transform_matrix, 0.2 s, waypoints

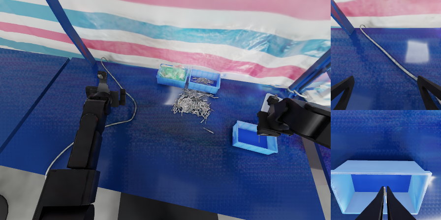R 426 -343 60, 0 1 -100, -27 -96 -1, 4. L 616 252 77, 85 5 -52, -1 -99 -13, 99. Base. Camera 221 23 584, 50 -1 -86, -1 -100 1
right matrix: 0.964 -0.266 0.000 0.426 -0.266 -0.964 0.008 -0.343 -0.003 -0.007 -1.000 0.060; gripper: 0.004
left matrix: 0.520 -0.013 0.854 0.616 -0.114 -0.992 0.054 0.252 0.846 -0.125 -0.518 0.077; gripper: 0.099
base: 0.000 0.000 0.000

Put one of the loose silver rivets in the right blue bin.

right matrix: 0.961 -0.276 0.014 0.427 -0.276 -0.961 -0.005 -0.350 0.015 0.001 -1.000 0.053; gripper: 0.000
left matrix: 0.520 -0.013 0.854 0.616 -0.114 -0.992 0.054 0.252 0.847 -0.125 -0.517 0.077
base: 0.000 0.000 -0.001
